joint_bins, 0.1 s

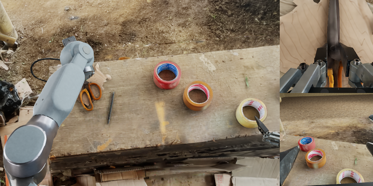R joints -101 62 71 135 41 -34 -23, 417 -322 275, 92 26 -28, 27 -96 -1, 101. L joints -17 -71 71 -39 -144 41 -49, 720 225 19, 25 7 -96, 28 -96 0, 18. Camera 112 93 1192, 41 -6 -91, -14 -99 0

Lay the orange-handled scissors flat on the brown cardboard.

128 128 128 128 128 128 128 255 128 127 128 131 127 131 128 115
